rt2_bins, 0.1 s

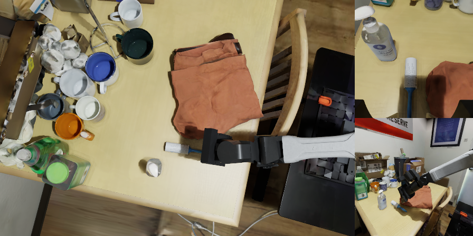R 489 140 97, 70 10 -71, 12 -99 -2, 42. Camera 577 186 1150, 3 -11 -99, -97 -25 0

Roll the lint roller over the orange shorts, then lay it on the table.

0 129 129 126 128 128 128 112
